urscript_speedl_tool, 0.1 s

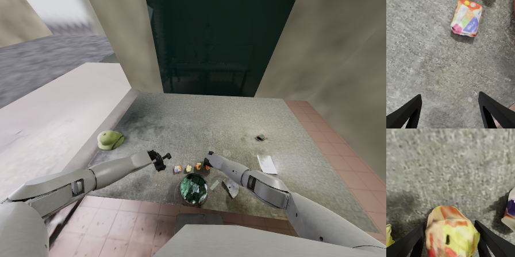R 148 1014 384, 2 99 13, 98 1 -20, 58. L -259 886 328, 12 99 6, 51 -1 -86, 66. Base. Camera 1047, 0 77 63, 100 0 0

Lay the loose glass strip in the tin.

speedl(in_tool([0.000, 0.000, 0.000, 0.00, 0.00, 0.00]), a=5) # right
rq_move(83) # right
speedl(in_tool([0.000, 0.000, 0.000, 0.00, 0.00, 0.00]), a=5) # left
rq_move(65) # left
set_base([0.000, 0.000, 0.00])
